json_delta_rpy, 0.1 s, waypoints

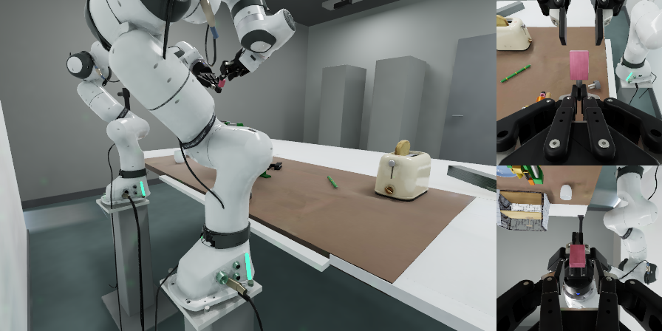R 265 -32 453, -4 91 -41, -100 -6 -3, 40. L 265 29 408, 7 -80 -59, -100 -6 -4, 8. Camera -346 -914 327, 62 75 -22, 77 -64 0

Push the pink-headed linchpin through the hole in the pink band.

{"right": {"position": {"x": 0.0, "y": -0.9, "z": 0.6}, "rotation": {"roll": -0.1, "pitch": -0.1, "yaw": 0.2}}, "left": {"position": {"x": -2.2, "y": 3.1, "z": -2.7}, "rotation": {"roll": 0.1, "pitch": 0.1, "yaw": 0.8}, "grip": 0.00}}
